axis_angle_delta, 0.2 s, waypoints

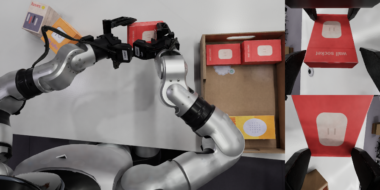R 343 -161 120, 64 19 -75, 77 -9 64, 52. L 337 -95 134, 44 -65 -62, -77 8 -63, 77. Camera 147 -198 740, 7 13 -99, 1 -99 -13

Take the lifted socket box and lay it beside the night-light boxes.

right position: 0.0 0.0 0.0; rotation: 0.83 0.50 0.25 0.6; gripper: 4.0
left position: 0.1 0.0 0.2; rotation: -0.56 -0.17 0.81 0.6; gripper: 7.8
